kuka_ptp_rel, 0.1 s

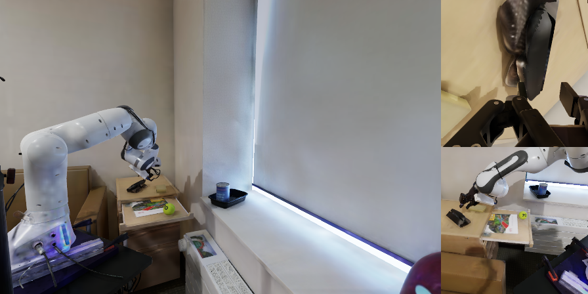R joints -18 69 47 -91 -18 169 4, 726 344 99, 29 61 -74, -22 79 57, 44. Camera -364 -844 524, 88 46 -13, 46 -89 2

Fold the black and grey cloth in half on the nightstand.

PTP_REL {A1 -0.50, A2 -2.75, A3 0.37, A4 -1.24, A5 -0.01, A6 -2.15, A7 0.16}
GRIP(50.1)
